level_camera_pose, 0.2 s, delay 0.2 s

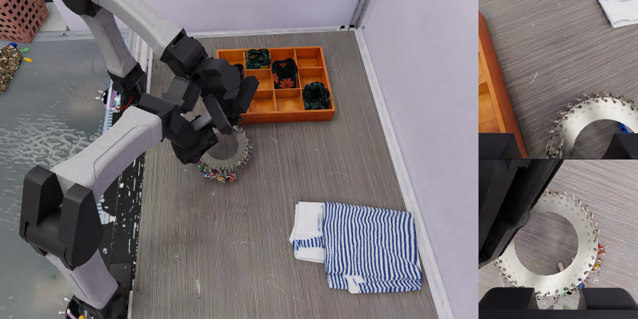R -118 740 376, 36 92 16, 42 -1 -91, 12. L -28 755 483, 54 82 -19, -35 1 -94, 29. Camera 832, 0 89 45, 100 0 0
R470685344536592516542499409012 L493689371554582481465501406029

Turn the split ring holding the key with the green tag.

R472688345536592516543499410013 L493689371553582481465501406000
